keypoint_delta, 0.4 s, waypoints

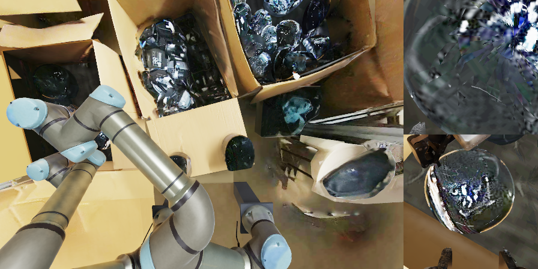R -466 701 -39, -16 98 -12, -58 1 81, 45. L -596 900 -175, 7 99 14, 96 -3 -28, 88. Camera 1089, 1 99 -13, 100 -1 0

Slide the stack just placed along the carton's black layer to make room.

R518477505497500505502500498 L507501515501500509497501493
